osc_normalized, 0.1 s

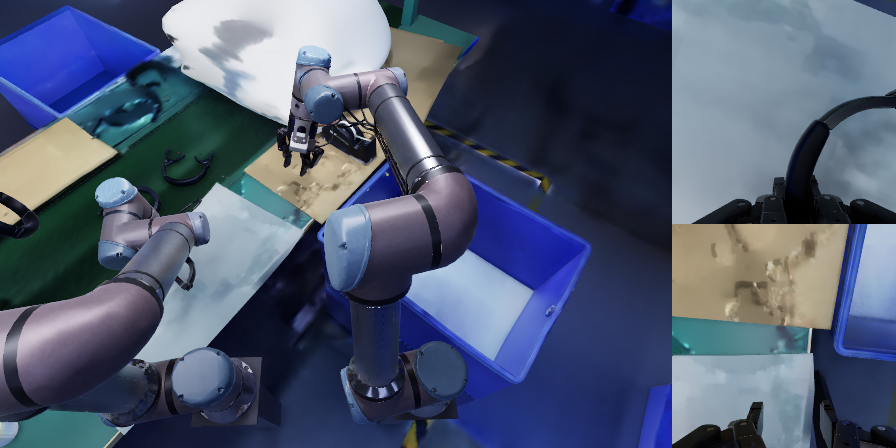R 533 71 246, -23 22 -95, -59 -81 -5, 50. L 356 424 84, 2 -7 -100, -97 23 -3, 21. Camera -146 -21 1048, 52 -2 -85, -3 -100 0

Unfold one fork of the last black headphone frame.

[-0.003, 0.048, -0.008, 0.000, 0.000, 0.000, -0.13, 0.075, -0.047, 0.007, -0.046, 0.023, 0.218, 1.00]
